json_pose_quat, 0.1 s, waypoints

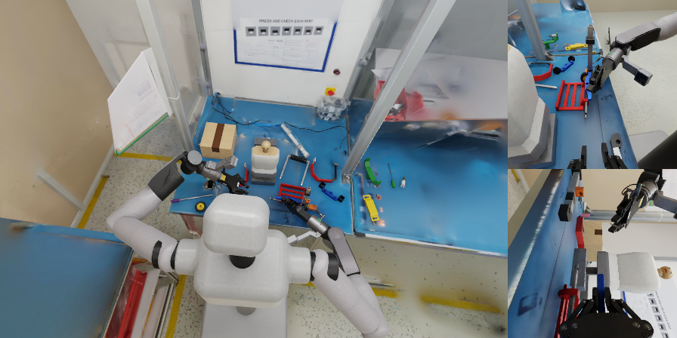R 333 -139 69, 63 78 -1, 0 1 100, 10. L 350 27 106, -9 -81 -58, -99 11 0, 23. Camera -199 -34 1173, 52 3 -85, 7 -100 1
{"right": {"position": [0.333, -0.139, 0.069], "rotation": [0.238, 0.235, 0.671, 0.662], "gripper": 0.010}, "left": {"position": [0.350, 0.027, 0.106], "rotation": [0.344, 0.593, -0.661, 0.306], "gripper": 0.023}}

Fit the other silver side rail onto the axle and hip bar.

{"right": {"position": [0.332, -0.145, 0.069], "rotation": [0.241, 0.240, 0.666, 0.664], "gripper": 0.000}, "left": {"rotation": [0.344, 0.590, -0.664, 0.303]}}
